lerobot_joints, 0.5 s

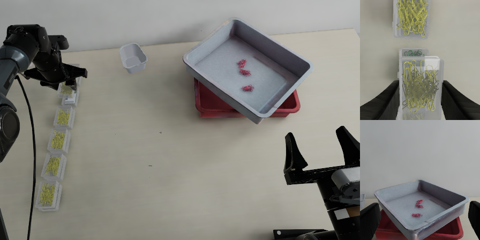R joints 2 1 1 2 2 -2, 189 -295 259, 100 3 3, 3 -100 0, 100. L joints 3 136 -115 1 66 1, 510 276 79, 16 0 -99, -7 -100 -1, 42. Camera -3 -4 721, 49 -6 -87, -11 -99 1
{"right_j1.pos": 2.1, "right_j2.pos": 0.7, "right_j3.pos": 0.7, "right_j4.pos": 2.1, "right_j5.pos": 2.3, "right_j6.pos": -1.7, "right_grip.pos": 100, "left_j1.pos": 2.5, "left_j2.pos": 135.9, "left_j3.pos": -114.8, "left_j4.pos": 0.5, "left_j5.pos": 65.6, "left_j6.pos": 0.6, "left_grip.pos": 42}

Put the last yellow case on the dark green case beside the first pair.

{"right_j1.pos": 2.1, "right_j2.pos": 0.7, "right_j3.pos": 0.7, "right_j4.pos": 2.1, "right_j5.pos": 2.3, "right_j6.pos": -1.7, "right_grip.pos": 100, "left_j1.pos": 3.8, "left_j2.pos": 138.7, "left_j3.pos": -113.7, "left_j4.pos": 0.0, "left_j5.pos": 62.0, "left_j6.pos": 2.4, "left_grip.pos": 0}
